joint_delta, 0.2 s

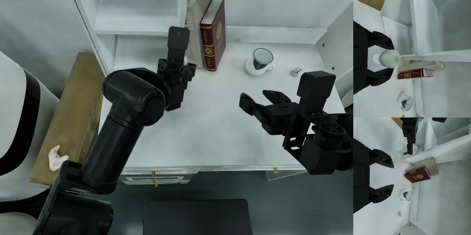R joints -43 -49 66 -139 -89 20 -79, 439 -76 229, 81 11 -57, 14 -99 1, 61. L joints -25 25 -20 -111 61 61 41, 587 133 175, 79 -15 -59, -18 -98 0, 60. Camera 151 186 719, 40 -7 -91, -3 -100 6

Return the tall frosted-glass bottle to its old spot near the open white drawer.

R500500500500500500500501 L503490489492498501509487
